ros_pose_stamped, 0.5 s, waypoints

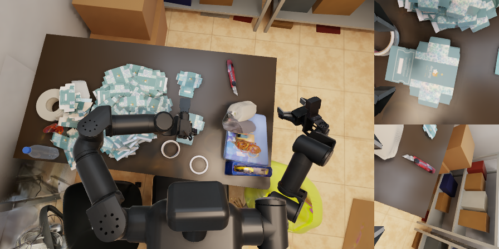R 466 -427 198, 75 32 -57, 39 -92 0, 107. L 338 47 96, 0 2 -100, -6 -100 -2, 87. Camera 156 21 1220, 19 1 -98, 1 -100 0
right_pose: {position: {x: 0.4663, y: -0.4274, z: 0.1979}, orientation: {x: -0.869, y: -0.175, z: -0.453, w: 0.094}}
right_gripper: {position: 0.1066}
left_pose: {position: {x: 0.3376, y: 0.0466, z: 0.0960}, orientation: {x: -0.999, y: 0.030, z: -0.001, w: 0.012}}
left_gripper: {position: 0.0872}

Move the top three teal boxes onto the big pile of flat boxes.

left_pose: {position: {x: 0.3309, y: 0.0228, z: 0.0556}, orientation: {x: -0.992, y: 0.129, z: -0.001, w: 0.011}}
left_gripper: {position: 0.0866}
